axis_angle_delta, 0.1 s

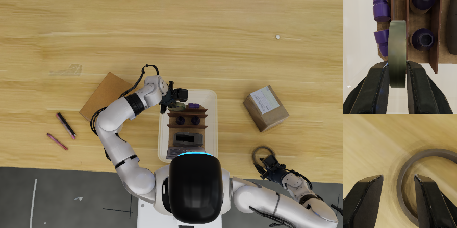R 117 -254 40, 51 44 -74, 65 -76 0, 26. L 300 58 132, 0 -35 -94, -100 0 0, 12. Camera -42 50 1091, 30 2 -95, 3 -100 -1

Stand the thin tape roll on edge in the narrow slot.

right position: -0.4 -0.2 -2.4; rotation: -0.54 0.47 0.70 0.4; gripper: 2.6
left position: 0.2 0.0 -0.9; rotation: -0.03 -0.01 -1.00 1.0; gripper: 0.0
